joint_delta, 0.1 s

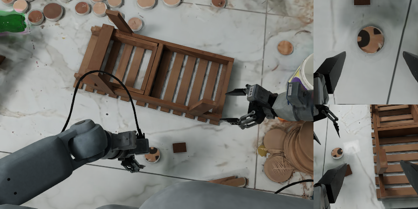R joints -45 45 -9 88 14 -11 -60, 398 -77 224, 4 77 -64, 100 -9 -5, 77. L joints 66 -40 16 -101 1 30 33, 250 135 68, 11 -41 -90, -97 -26 0, 78. Camera 93 63 1179, 28 5 -96, 18 -98 0

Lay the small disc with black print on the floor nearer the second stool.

R500500500500500500500501 L492483506520507497500501
